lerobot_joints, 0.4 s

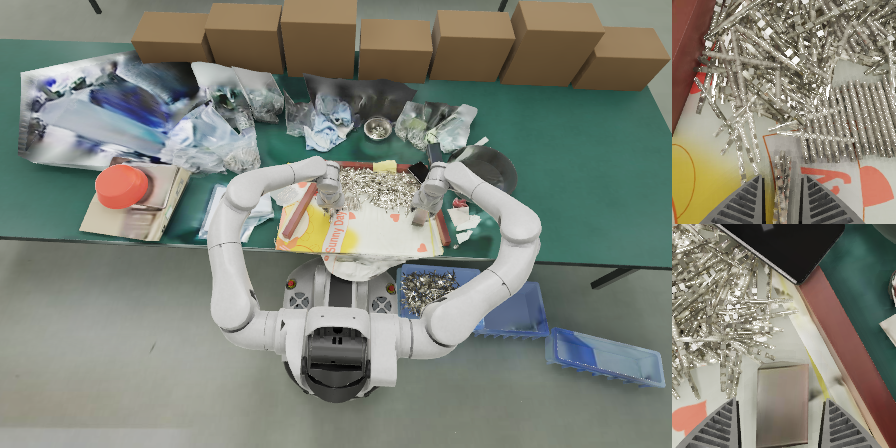R joints 23 -53 -128 -89 160 -32 -53, 572 -304 66, 20 -6 -98, -29 -96 0, 63. L joints -15 19 122 -75 -165 31 51, 580 52 34, 19 -2 -98, -3 -100 1, 27. Camera -163 -1 1317, 47 2 -88, 5 -100 0
{"right_j1.pos": 23.4, "right_j2.pos": -53.3, "right_j3.pos": -127.6, "right_j4.pos": -89.0, "right_j5.pos": 159.9, "right_j6.pos": -32.4, "right_j7.pos": -53.1, "right_grip.pos": 53, "left_j1.pos": -14.8, "left_j2.pos": 19.1, "left_j3.pos": 122.3, "left_j4.pos": -75.5, "left_j5.pos": -165.0, "left_j6.pos": 30.6, "left_j7.pos": 50.7, "left_grip.pos": 23}

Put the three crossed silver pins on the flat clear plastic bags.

{"right_j1.pos": 23.4, "right_j2.pos": -53.3, "right_j3.pos": -127.6, "right_j4.pos": -89.0, "right_j5.pos": 159.9, "right_j6.pos": -32.4, "right_j7.pos": -53.1, "right_grip.pos": 53, "left_j1.pos": -13.9, "left_j2.pos": 18.4, "left_j3.pos": 122.4, "left_j4.pos": -73.9, "left_j5.pos": -164.4, "left_j6.pos": 31.0, "left_j7.pos": 50.0, "left_grip.pos": 23}
